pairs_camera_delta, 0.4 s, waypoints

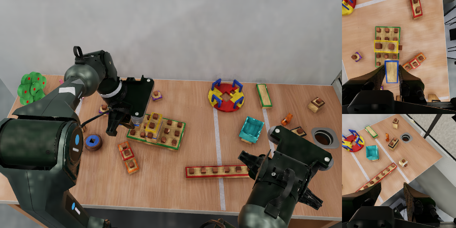R 230 142 599, 29 23 93, 78 51 -37, 52. L -106 16 743, 24 54 81, -23 84 -49, 31. Camera 712, 0 -58 -81

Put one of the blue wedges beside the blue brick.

R: position x=+0 y=+0 z=+0 rotation rx=+0.0 ry=+0.1 rz=+0.0 grip=+1 | L: position x=+9 y=+3 z=+14 rotation rx=-2.2 ry=+1.8 rz=+0.9 grip=-31
